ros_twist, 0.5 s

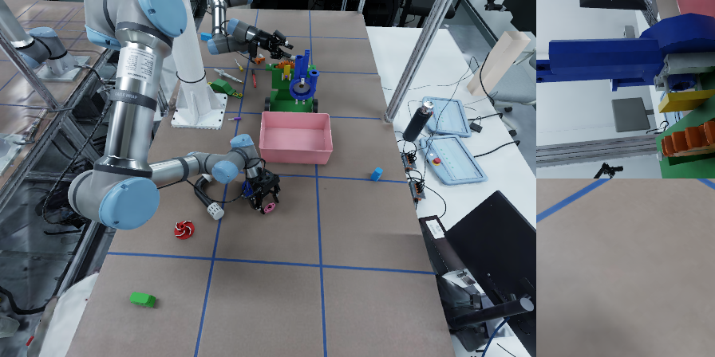R 396 -579 16, 35 -36 -86, -70 -71 1, 75. L 454 106 289, 91 -39 -15, -11 12 -99, 44. Camera 420 -1132 1012, -3 57 -82, 100 5 0

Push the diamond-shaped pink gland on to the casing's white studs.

right_twist: {linear: {x: 0.000, y: 0.000, z: 0.001}, angular: {x: 0.01, y: 0.00, z: 0.00}}
right_gripper: {position: 0.033}
left_twist: {linear: {x: 0.000, y: 0.000, z: 0.000}, angular: {x: 0.00, y: 0.00, z: 0.00}}
left_gripper: {position: 0.045}
